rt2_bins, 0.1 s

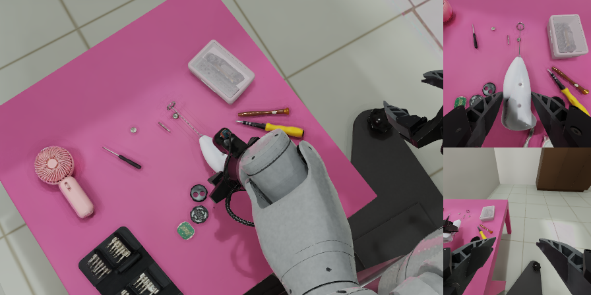R 253 -194 170, 80 14 -58, 15 -99 -3, 79. L 313 103 49, 37 11 -92, 28 -96 0, 47. Camera 81 246 1133, 24 -13 -96, -48 -88 0

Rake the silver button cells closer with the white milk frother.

0 128 128 128 128 128 128 0 129 128 128 128 128 128 241
